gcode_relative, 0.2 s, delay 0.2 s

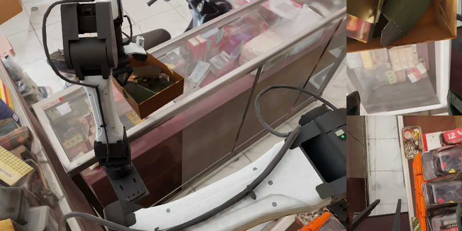R 276 -194 511, 48 -1 -88, 0 -100 1, 98. L 139 433 272, -8 -5 -100, -10 -99 6, 86. Camera -33 -198 957, 29 48 -83, 85 -52 0

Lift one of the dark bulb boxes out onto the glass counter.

T2 G91 G1 X37.7 Y7.7 Z-23.5 A-0.8 B-0.1 C-6.7 S86.5
